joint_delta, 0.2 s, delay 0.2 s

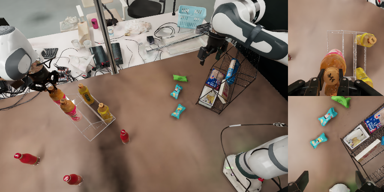R joints 8 -2 1 -93 -1 83 4, 497 -456 450, -16 -3 -99, 5 -100 2, 88. L joints -10 16 -7 -82 5 99 -46, 632 364 390, 4 4 -100, 47 -88 -2, 31. Camera 52 55 1047, 50 -17 -85, -31 -95 0

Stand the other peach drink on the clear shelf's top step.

L500498501467501539495470
